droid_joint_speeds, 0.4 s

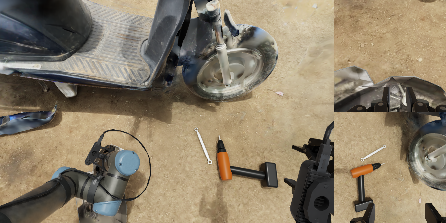R joints -71 -54 -111 -78 80 -64, 378 -354 587, 49 1 -87, 86 -16 48, 69. L joints -104 -116 -128 -27 126 -87, 448 213 149, 15 59 -79, 95 -30 -4, 24. Camera 304 -87 1008, 41 1 -91, 3 -100 0

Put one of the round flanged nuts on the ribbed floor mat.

[0.00, 0.00, 0.00, 0.00, 0.00, 0.00, 0.22, -0.35, -0.37, -0.12, 0.38, 0.33, -0.27, 0.72]
